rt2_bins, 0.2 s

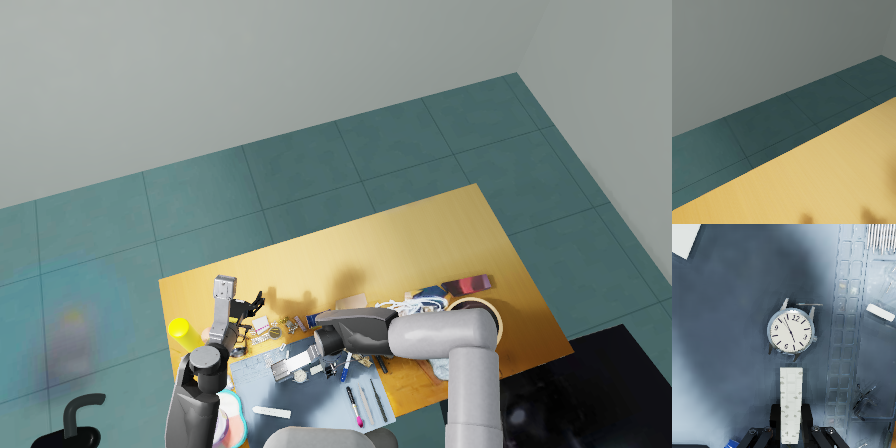R 331 17 21, -2 7 -100, 94 35 0, 15. L 470 219 190, 82 -11 -57, -15 -99 -2, 70. Camera 65 3 1325, 47 -1 -88, 1 -100 2

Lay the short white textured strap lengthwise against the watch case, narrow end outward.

0 128 128 128 128 128 128 255 128 128 128 128 128 128 0
